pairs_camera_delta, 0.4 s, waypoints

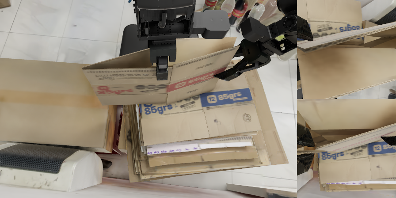R 36 -73 599, 5 35 94, 3 94 -35, 12. L 225 -93 727, -58 31 75, -4 -93 36, 32. Camera 944, 0 -33 -95

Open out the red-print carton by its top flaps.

R: position x=+0 y=+5 z=+9 grip=+1 | L: position x=+0 y=+0 z=+0 grip=-1
